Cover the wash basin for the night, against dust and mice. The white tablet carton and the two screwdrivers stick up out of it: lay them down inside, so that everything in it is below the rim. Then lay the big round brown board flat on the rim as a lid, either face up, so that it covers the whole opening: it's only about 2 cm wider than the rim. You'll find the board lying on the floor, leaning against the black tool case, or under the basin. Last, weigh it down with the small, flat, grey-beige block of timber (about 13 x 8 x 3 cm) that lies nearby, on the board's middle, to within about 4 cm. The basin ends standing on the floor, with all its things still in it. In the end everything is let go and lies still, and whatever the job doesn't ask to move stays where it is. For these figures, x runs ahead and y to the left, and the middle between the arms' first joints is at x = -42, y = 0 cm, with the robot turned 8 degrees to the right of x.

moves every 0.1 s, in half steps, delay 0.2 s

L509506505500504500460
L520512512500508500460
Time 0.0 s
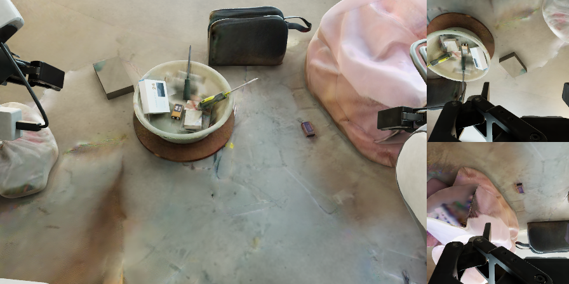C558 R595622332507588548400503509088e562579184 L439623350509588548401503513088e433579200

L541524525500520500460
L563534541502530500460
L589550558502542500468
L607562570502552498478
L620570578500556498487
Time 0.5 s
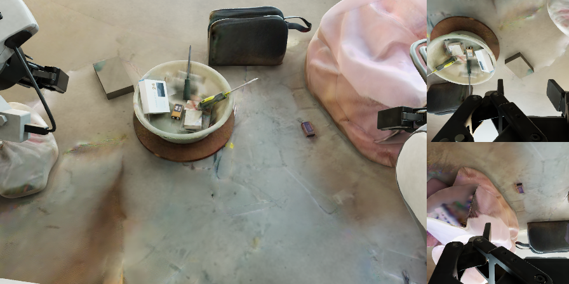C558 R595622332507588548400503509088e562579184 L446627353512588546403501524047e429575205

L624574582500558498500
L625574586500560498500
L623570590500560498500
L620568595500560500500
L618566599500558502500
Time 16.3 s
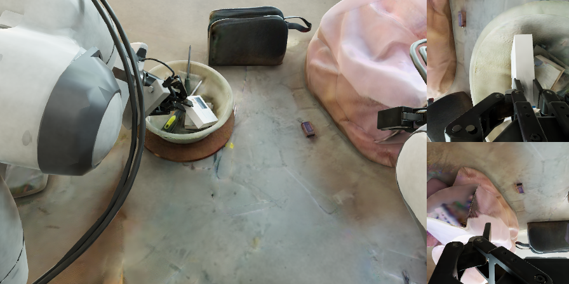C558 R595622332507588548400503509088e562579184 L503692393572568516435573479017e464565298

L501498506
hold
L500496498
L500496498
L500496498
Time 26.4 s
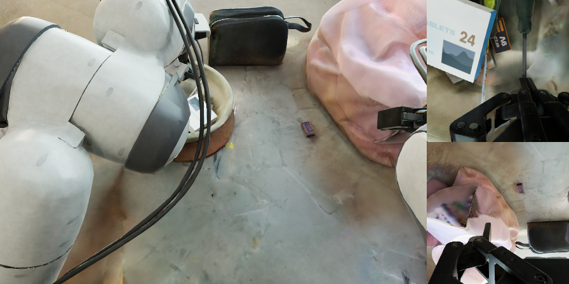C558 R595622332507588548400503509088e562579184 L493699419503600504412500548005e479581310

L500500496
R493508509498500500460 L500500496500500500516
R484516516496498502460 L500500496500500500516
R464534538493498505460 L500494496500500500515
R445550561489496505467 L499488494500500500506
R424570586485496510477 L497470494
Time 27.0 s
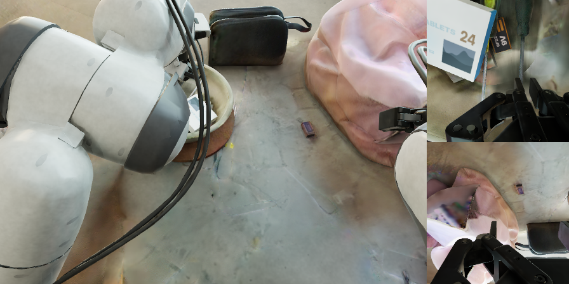C558 R594623332506588547400503508066e563576187 L493699419503600504412500548021e479581309

R411584603481496510487 L497452492
R405590614477496513500 L484434484498494500500
R404590622475496513500 L471422475496488498500
R402590626475496513500 L446428456493474493522
R403590630475496513500 L428438440491462489522
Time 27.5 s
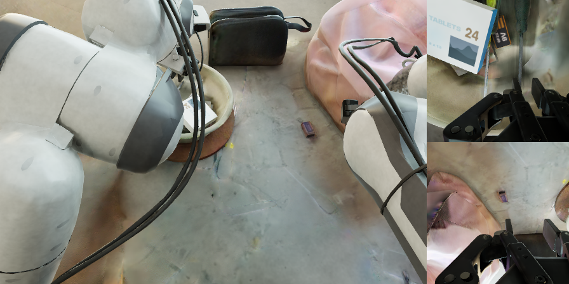C558 R579638346500593538400499504043e568564204 L493691419505600505412502548021e475577307

R403592630475496513500 L404462419488448485520
R401592631477496513500 L390482406486438482511
R401592631477498513500 L396496406486438480500
R399592631477498513500 L409502414487440477500
R399592631478498515500 L436502435492452481500
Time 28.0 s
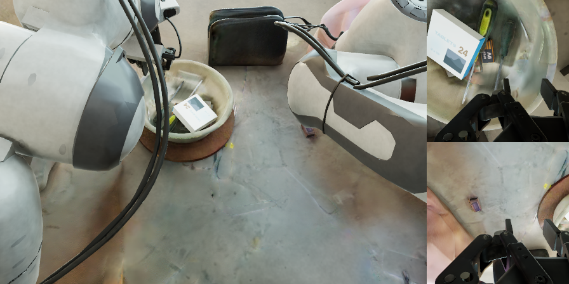C558 R562655365492597524400492500043e570554238 L475683408511599500403511522043e466567300

R397594631478496515500 L456500455496460484500
R396594629478496515500 L481498478501472490500
R396594627475496513500 L495498495504482496500
R405586616475496513500 L502500504504486498500
R412576607477498513500 L503500510504488500500
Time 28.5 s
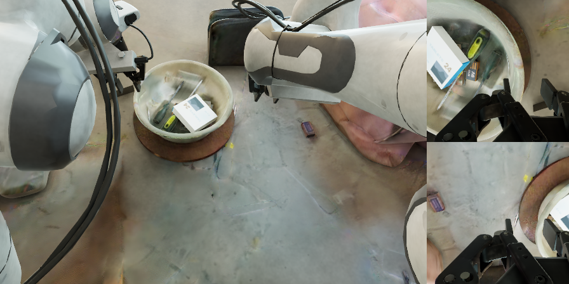C558 R544672385485598511401485497043e568557270 L465684397520598497402521502043e458562295

R429556585481500510500 L503500512504490500500
R445540567485500508500 L502500514504490500500
R463518543491500505500 L503500510504492500500
R477502525493502505500 L503502508
R483494512495502505500 L502502504
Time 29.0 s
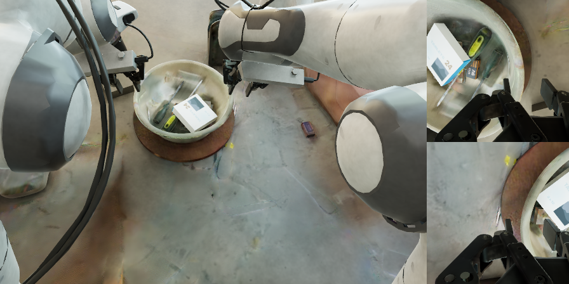C558 R533684399481598501402481496043e565567291 L465683398521598499402521499043e457562294

R488490503496504502500
R490490501
R490492499
R490494499
R492496499
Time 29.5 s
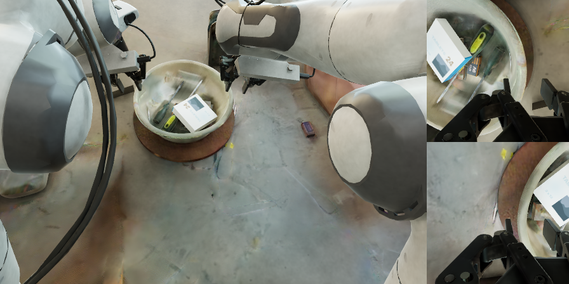C558 R532684401480598500402480497043e565569294 L466683399521598500402521498043e458562294

hold
hold
hold
hold
hold
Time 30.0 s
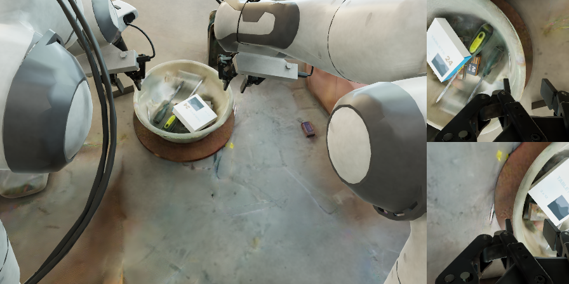C558 R531684400479598499402479498043e564569294 L465683399521598500402521497043e458562295

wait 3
R500508500 L500508500
R500516500 L502516500
R496532500 L506534501
R494548503 L510548503
R491558505 L513560507
R489564507 L515566506
R489554507 L513558509
R493542507 L509546509
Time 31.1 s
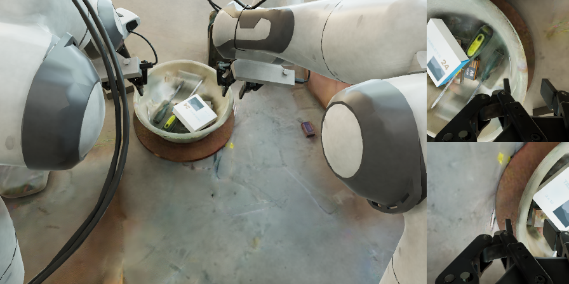C558 R530691400480598498402480499043e564572297 L467690398521598500402521496043e460564297

R495524507 L503528510
R497508508 L501512510
R499500508504498502460 L499504510502504500460
R499498508504498502460 L499500510502504498460
R499498506504498502461 L501498510502504498460
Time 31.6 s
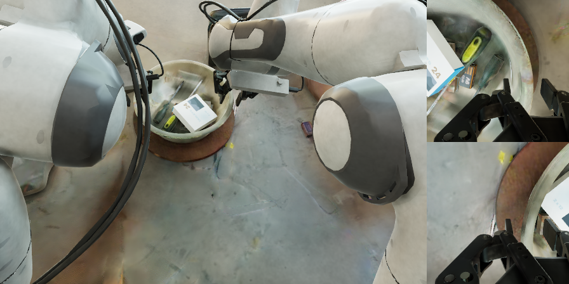C558 R530696400480598497402480499041e563574299 L468696398520598499402520496042e464566300

R498500504504498502471 L501498510502504498470
R498500504504498502481 L501498510502502498480
R498500502504498502484 L503496510502502500483
R498494502504498500485 L503490508502502500483
R500488500502498500485 L503486506502502500483
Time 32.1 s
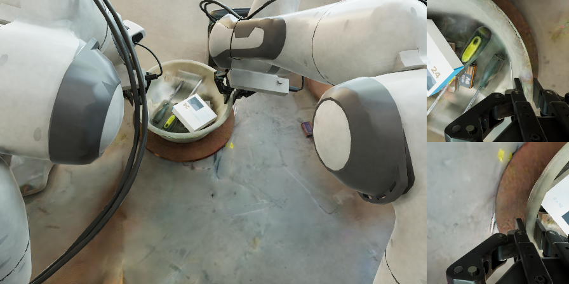C558 R529696400479598498402479499016e563574299 L468696398521598500402521497017e463566300

R502478496 L506474501
R505466491 L510464497
R515456476 L520452482
R526446461 L530444466
R544450432 L547446436
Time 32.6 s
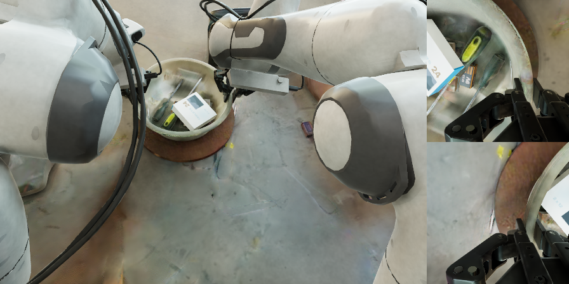C558 R529695401479598500402479499016e564573299 L468695399521598501402521497017e462566299

R559456406 L564454410
R575468382 L577466384
R581474370 L585474371
R585480363 L587478365
R584480359 L587480363
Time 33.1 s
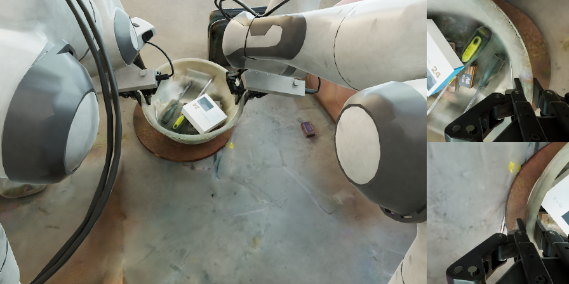C558 R538690393478598500402478499016e566567291 L476690392520598501402520497017e459561292

R584480359 L587480363
R584480361 L587480363
R584480361 L585482365
R585482363 L585482365
R583482363 L583482367
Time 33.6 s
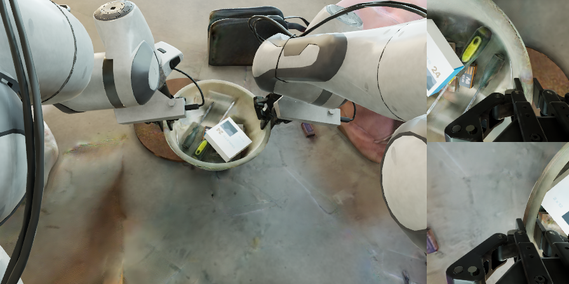C558 R553689373478598498402478500016e570559276 L491689371520598500402520497017e452556280

R583482365 L583484367
R578486372 L578486374
R572490379 L573490381
R560498396 L560498398
R550506412 L548506412
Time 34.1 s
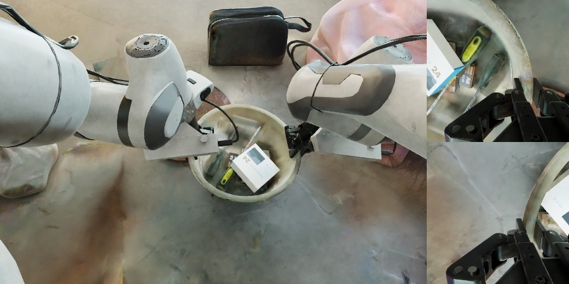C558 R570688351479598498402479500016e572554259 L508688349520598500402520497017e446553272

R533516436504496500490 L533516436
R521526453504496500490 L520526451
R510530469504494498490 L510530467
R508534479502494498490 L507536477
R506534485 L506534485
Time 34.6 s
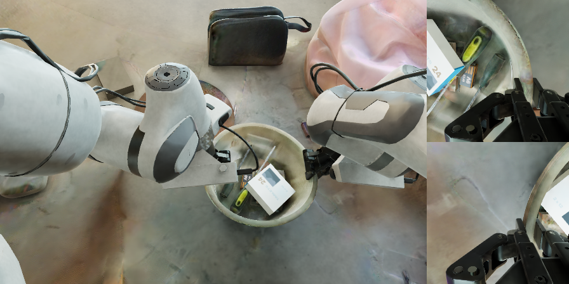C558 R576691341478598499402478500016e572553252 L514691340520598501402520498017e446553270

R505534489 L503532490
R503530492 L501528492
R501526492 L501524494
R503518494 L501518494
R503514494 L501512494
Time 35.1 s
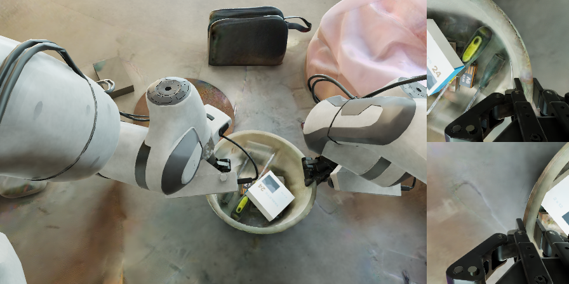C558 R576697340479598499402479499016e573553256 L515697338521598501402521497017e450554272

R503508494 L502508496
R503506494 L502504496
R503504494 L502502496
R503502494 L502502496
R503502494 L502502496
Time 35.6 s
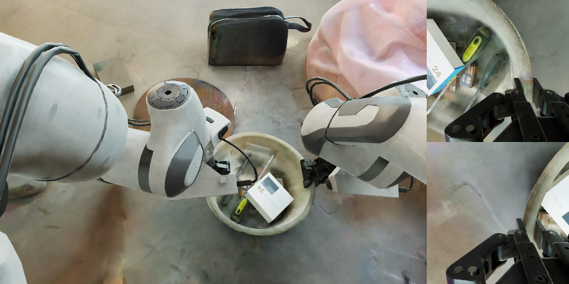C558 R576698340479598499402479499016e573553257 L515698338521598501402521497017e452554273

R503502494 L502502496
R503502494 L502502496
R503502494 L502500496
R502500496
hold
hold
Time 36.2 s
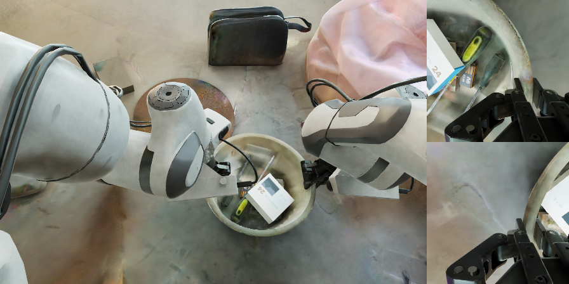C558 R577699339479598499402479499017e573553257 L515699337521598501402521497017e452554273

hold
hold
R500498498502500500526 L500498500500502500526
R500498498502500500526 L500498500500502500526
R500496500502500500525 L500498500500502500526
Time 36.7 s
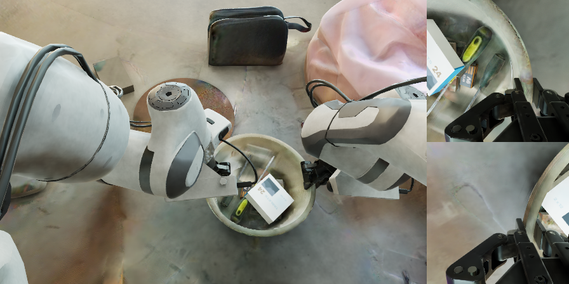C558 R577699339479598499402479498017e573553257 L515699337521598501402521498017e452554273

R498496498498504500516 L500498498498496500517
R502484498498506500508 L498490498498494500508
R504476498498506500500 L494484497498494500500
R504454502496510500500 L486468500496492502500
R504434504494514501500 L476454503496488502500
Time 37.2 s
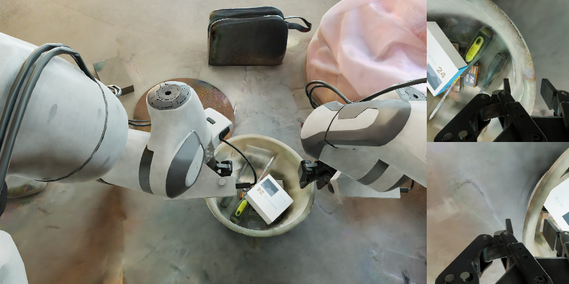C558 R577698340480598500402480495042e573553256 L516698338521598501402521501043e451554272

R493416523492528501472 L454448518492476503500
R483402546490542499472 L437444532490464503500
R463402577488562497475 L416460554489448505472
R445408599485578496485 L402476574487434508472
R431422615483588496494 L392496593485422508474
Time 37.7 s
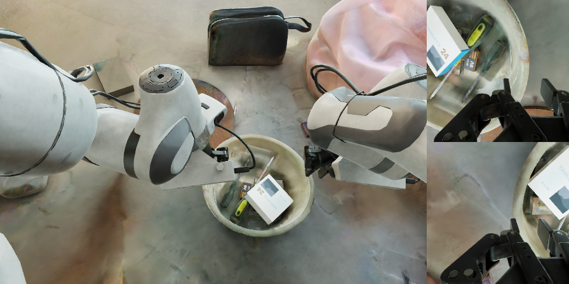C558 R575684345481598503402481511020e572552249 L510689343521598503403521489040e444553270

R426432624481592496500 L388510606483416510484
R428466625479592496500 L386526612483412512494
R432498625477590497500 L387538618482412514500
R438550620478586499500 L391552618480412514500
R439590618478582499500 L393564619480414514500
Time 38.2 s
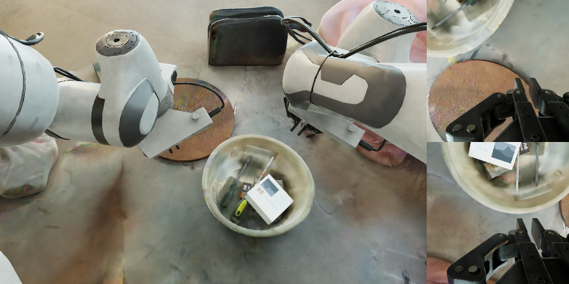C558 R563670363486599508418484555014e570553252 L492687359519598506417519447015e442553271

R439622616480578500500 L399574619479414513500
R438640620482576500500 L401584618481414512500
R434648621484576500500 L403590618481414510500
R434650621484576498500 L403592616481416510500
R441640614486570498500 L414586605481424510500
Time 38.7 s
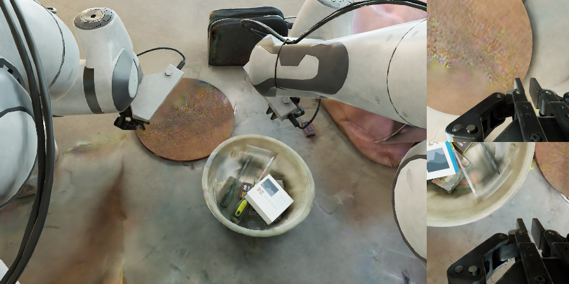C558 R553683381491600505453492588014e569559275 L473695380512599506454511412015e452557286

R448630607488564497500 L423580596483432508500
R462606589490552497500 L444566575487446506500
R472584572492542497500 L460556557488458503500
R484556550494528499500 L478542535490472503500
R492536531496518498500 L488530520490480501500
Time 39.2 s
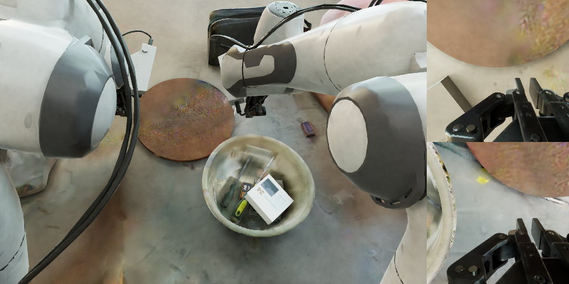C558 R543704396494600502488497599014e566572297 L458705396506600503491504400015e461567302

R496524519496512498500 L495522509492486501500
R499518510496510498500 L496518502494488499500
R499518508494508499500 L496518500494490499500
R498520504494508499500 L496518498494490499500
R498520502494506499500 L496518500494492501500
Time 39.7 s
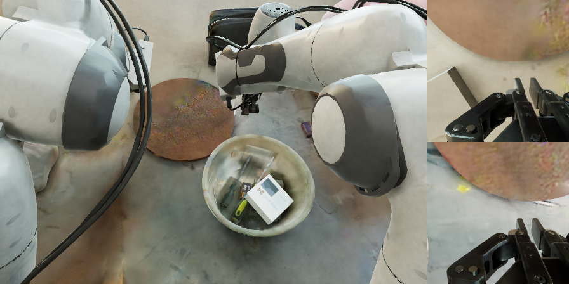C558 R542707401495600502494497600014e564577302 L456707400505600502498502400015e463570306

R498516500494504501500 L498514502496494500500
R498508500 L500508502
L502504502
hold
R500494498 L504498500
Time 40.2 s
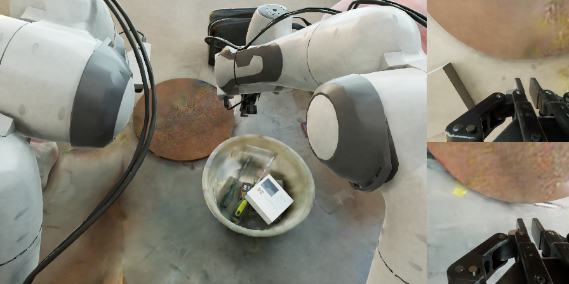C558 R542710402495600500497500600014e564579304 L455710400504600500502500400015e464572308

R500496496 L504498498
R500498496 L504498498
R500498496 L502496498
R500498496 L502496498
R500498496 L500496498
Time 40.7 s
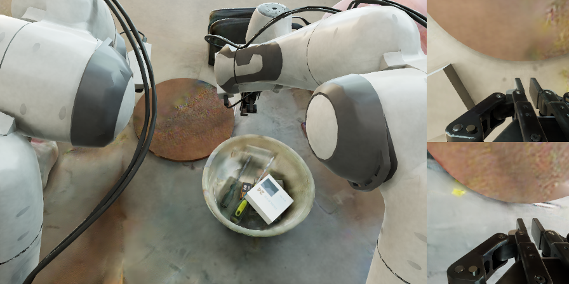C558 R542710402495600500498500600014e564579304 L456710400504600500502500400015e464572308

R502498496 L500496498
R500498496 L500496498
R500498496 L500496498
R500498496 L502496498
R498498496 L502496498
R498498496 L500498496
R498498496 L500500496
R498498496 L500500496
R500498496 L499502494
R500512496 L499514494
R500526498 L499528492
R500534500 L497534494
R499538506 L498538498
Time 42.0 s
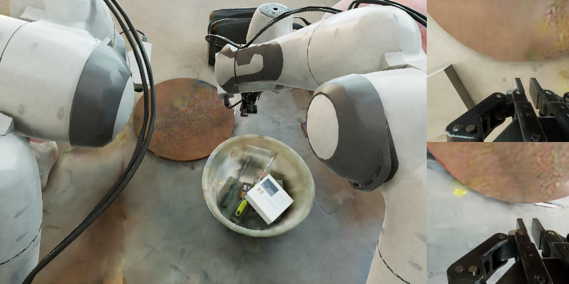C558 R542710401495600499498501600014e564579305 L456710399505600499502499400015e464572308

R497538512 L496538504
R494538517 L495536509
R492534517 L495534513504504504500
R490530519 L496530515504504504500
R490528519 L496528515506504503500
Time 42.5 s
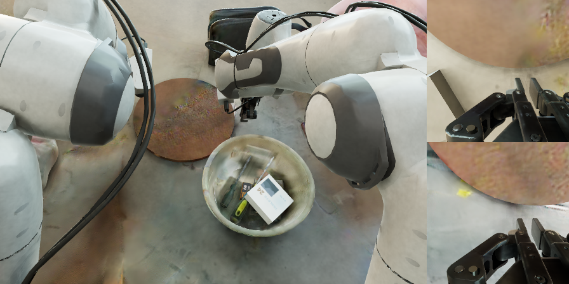C558 R542714399495600497498502600014e564580305 L457714397506600497503497400015e464573310

R490526519 L496526517506504503500
R482522520 L502522518506504503500
R476518521 L508518517504504504500
R466516520506500499500 L516516516504504504500
R460514521506500499500 L522516518504504504500
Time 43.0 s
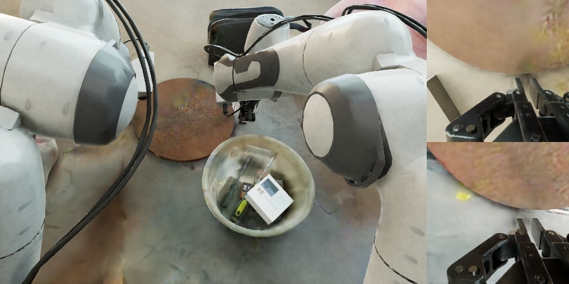C558 R541716399494600497497502600014e564581306 L459716397506600498503497400015e464574310

R458516521506502499500 L528516519504502504500
R454518522506502499500 L535516520504502504500
R454518522506502499500 L535516520504502504500
R454518522 L535516520504502504500
R454518522 L535516520504502504500
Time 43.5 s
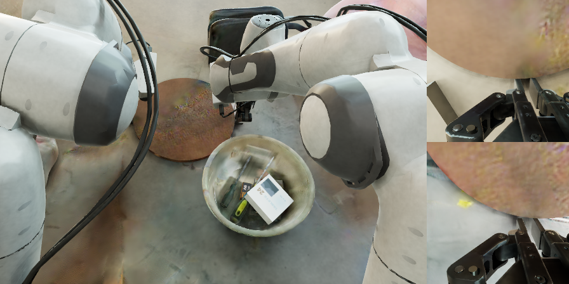C558 R539716399494600498497502600014e563581306 L460716397507600497502497400015e464574310

R456518521 L535516520504502504500
R454518522 L535516520504502504500
R456518521 L535516520504502504500
R456518521 L535516520504502504500
R454518522 L535516520504502504500
R466518522 L522516520504502504500
R479518523 L510516519504502504500
R491520523 L498514518504502504500
R503520524 L486514520504502504500
R503520524 L486514520504502504500
R503520524 L488514520504502504500
R497520523 L496516519504502504500
R490518521 L504516518504502504500
R480518518 L514516518504502504500
R470516518 L522518520504502504500
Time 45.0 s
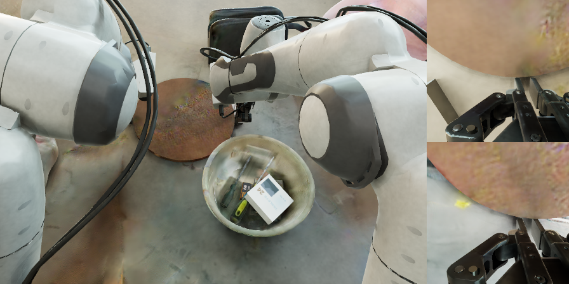C558 R539717399494600499497501600014e563582306 L460716397507600497503497400015e464574310

R462514517 L527518521504502504500
R456514517 L535518520504502504500
R456514517 L535518520504502504500
R456514517 L535518520504502504500
R456514517 L535518520504502504500
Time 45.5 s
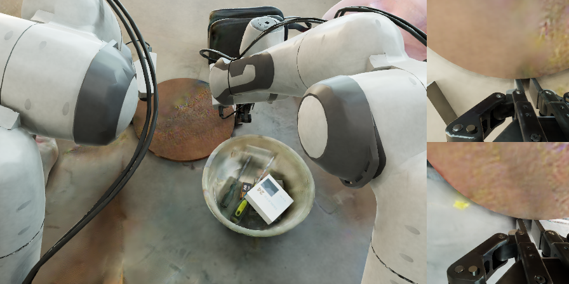C558 R539718399495600499497501600014e562582307 L460716397507600497503497400015e464574310

R456514517 L535518520504502504500
R456514517 L535518520504502504500
R456514517 L535518520504502504500
R456514517 L535518520504502504500
R456514517 L535518520504502504500
R456514517 L535518520504502504500
R452514518 L539518520504502504500
R452514518 L539518520504502504500
R452514518 L539518520504502504500
R452514518 L539518520504502504500
R452514518 L539518520504502504500
R452514518 L539518520504502504500
R452514518 L539518520504502504500
R452514518 L539518520504502504500
R427514517 L561518521504502504500
R425512517 L563518521504502504500
R424504519 L563508523504502504500
R422494519 L565498525504504504500
R422470525 L564476531506504503500
R421446529 L565452535506504503500
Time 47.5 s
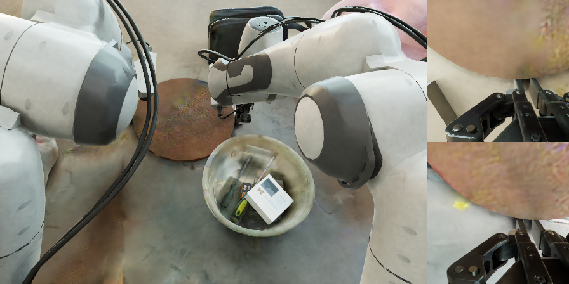C558 R539718399496600499497501600014e562582307 L460716397507600497504497400015e464574310

R421416531 L567420538504504504500
R423390531 L571394536504506500500
R424372525 L574372530
R424364519 L577362523500504496500
R430366506 L586362508
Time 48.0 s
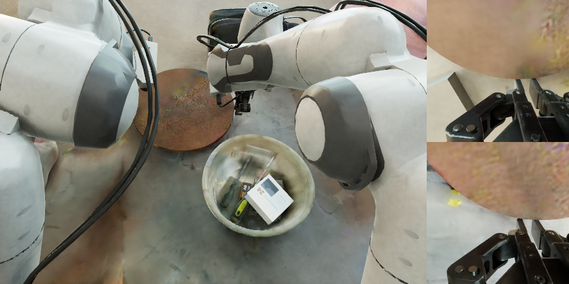C558 R538707404496600500498500600014e562579304 L459707402503600500503500400015e464572307

R439374495 L594366497
R459392475 L614384474500504496500
R475406457 L630398456502504496500
R465436458 L622430459501504494500
R471452445501496506500 L629448447501504494500
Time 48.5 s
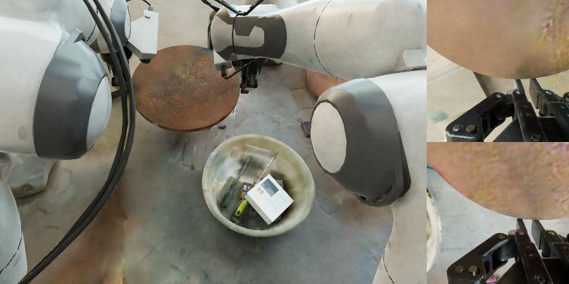C558 R541686405497600500499500600014e563572297 L463686403502600499503499400015e460565299

R476462436501496506500 L631458436501504494500
R476466432501496506500 L633462432501504494500
R483464425501496508500 L638460423501504494500
R485464423503494508500 L639460417501504494500
R465468442505494507500 L619464436503502492500
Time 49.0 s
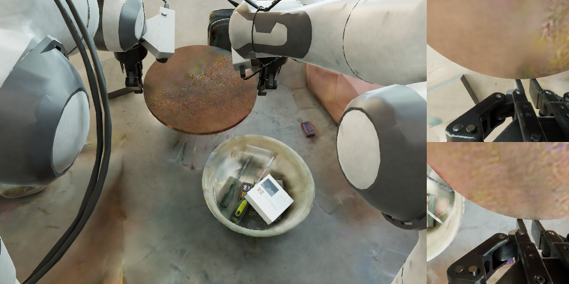C558 R551681397498600498500502600014e566566289 L472681396502600499503499400015e458560292

R458472449505496509500 L614466440503502492500
R457476445507496509500 L613470434503502492500
R464480434507496509500 L620474421503504494500
R466482432507496509500 L621476419505504493500
R469482425507496509500 L623476413505504491500
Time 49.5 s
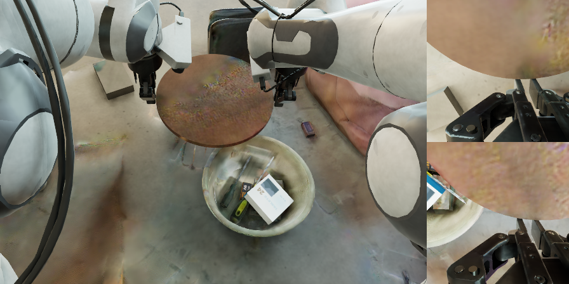C558 R559679386499600497499503600014e568560280 L480679386502600498504497400015e454557285

R468482419507496509500 L622478409507504491500
R463484426507496509500 L617480416509504491500
R463484424509496509500 L617480414509504491500
R467484421509496509500 L619482413511502489500
R463484428509496509500 L616482422511502489500
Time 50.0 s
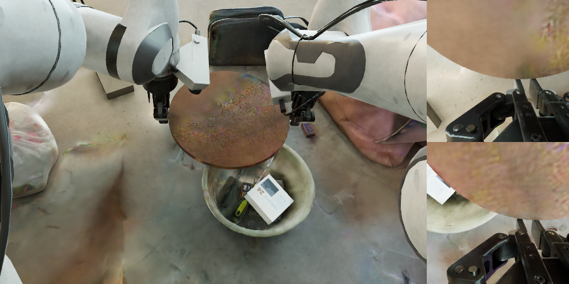C558 R567679372499600496500504600014e570556269 L489679371500600495503495400015e449555278

R467484423507494509500 L618482422513502488500
R469484421507494509500 L617482420513502488500
R466484430507496509500 L614480426513502488500
R469486425509496509500 L618482424512504486500
R469488427509496507500 L616482426512504486500
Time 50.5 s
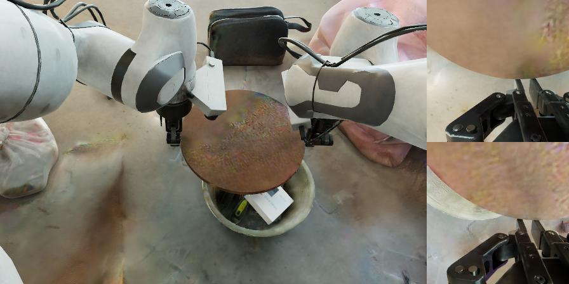C558 R575680358498600496499504600014e572553257 L496680356499600494503494400015e444553272

R468488433509494507500 L613482434512504486500
R465494442507494507500 L608486443512504486500
R462498454507494505500 L604490456514504486500
R460500464507494505500 L598492464514504486500
R455500475507494505500 L594490475514502486500
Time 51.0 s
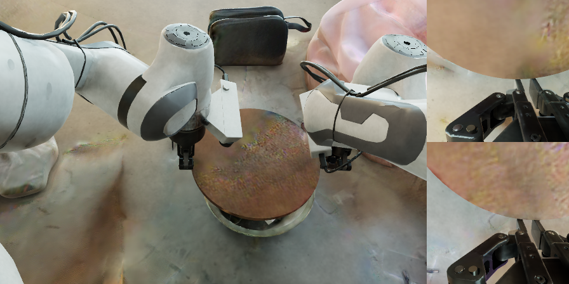C558 R581681344497600497500503600014e572552246 L503681342499600494503494400015e441552267

R452504486506494503500 L591490485514504486500
R451504492506494503500 L588490494514504486500
R449506496504494504500 L586492498514504484500
R449508498504494504500 L585494500512504484500
R450504502504494504500 L585490504512504486500
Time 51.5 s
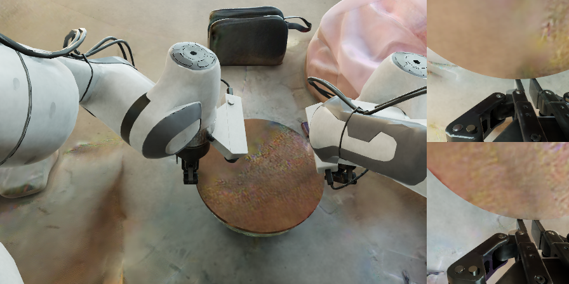C558 R583684339496600498500502600014e572552242 L504684337499600494503494400015e441552266

R450506504504494504500 L583492506512504486500
R450506506504494504500 L584494508512502486500
R451504508502494504500 L584494510512502486500
R451502510502494504500 L584492510512502486500
R451498512502494504500 L584488510511504487500
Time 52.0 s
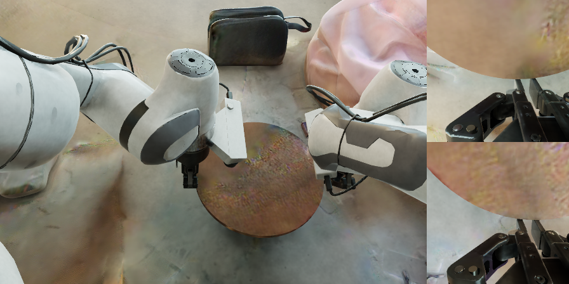C558 R583686338496600499500501600014e572552242 L504686336499600495503495400015e441552266

R451498512502494504500 L584486510511504487500
R451498512502494504500 L584486510511504487500
R451498512502494504500 L584486510511504487500
R451498512502494504500 L584486510511504487500
R451498512502494504500 L584486510511504487500
R451498512502494504500 L584486510511504487500
R451498512502494504500 L584486510511504487500
R451498512502494504500 L584486510511504487500
R451498512502494504500 L584486510511504487500
R453504512502494504500 L586490512511504487500
R455508511502494504500 L588496512511504489500
R455508511502494504500 L588496512511504489500
R457512511502496504500 L588500512511504489500
R457514513502496504500 L590502512511502489500
